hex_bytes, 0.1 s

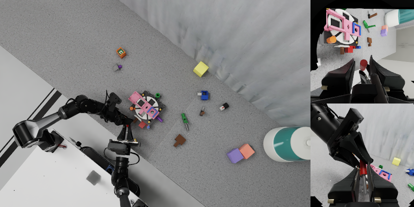R -116 1354 114, 11 1 99, 98 -17 -11, 15. L -120 1349 146, 76 62 -20, 47 -74 -48, 34. Camera 1503, 1 99 16, 100 -1 0

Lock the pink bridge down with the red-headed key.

800800800800800800FFF7FE803805800800800A6C
